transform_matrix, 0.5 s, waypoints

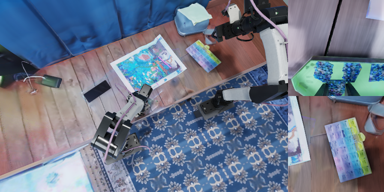R 282 -359 313, 49 -2 -87, -2 -100 1, 90. L 147 129 15, 0 0 -100, 29 -96 0, 14. Camera -13 179 931, 24 -11 -96, -40 -92 1
right matrix: 0.874 -0.025 0.486 0.282 -0.018 -1.000 -0.018 -0.359 0.486 0.007 -0.874 0.313; gripper: 0.090
left matrix: 0.956 0.292 -0.004 0.147 0.292 -0.956 -0.002 0.129 -0.004 0.001 -1.000 0.015; gripper: 0.014

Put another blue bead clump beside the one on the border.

right matrix: 0.874 -0.025 0.486 0.281 -0.018 -1.000 -0.018 -0.358 0.486 0.007 -0.874 0.313
left matrix: 0.980 0.201 -0.011 0.150 0.201 -0.980 0.004 0.121 -0.010 -0.007 -1.000 0.061; gripper: 0.011
